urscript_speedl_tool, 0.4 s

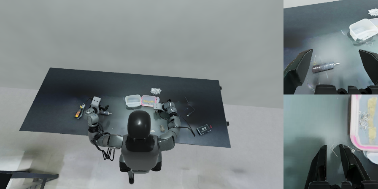R 141 1184 514, -53 84 14, 4 -14 99, 20. L -266 1007 482, 32 60 73, 93 -4 -38, 82. Camera 1197, 1 87 49, 100 -2 0

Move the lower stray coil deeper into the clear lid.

speedl(in_tool([-0.002, -0.002, 0.000, 0.00, 0.01, 0.00]), a=5) # right
rq_move(255) # right
speedl(in_tool([0.000, 0.000, 0.000, 0.00, 0.00, 0.00]), a=5) # left
rq_move(0) # left
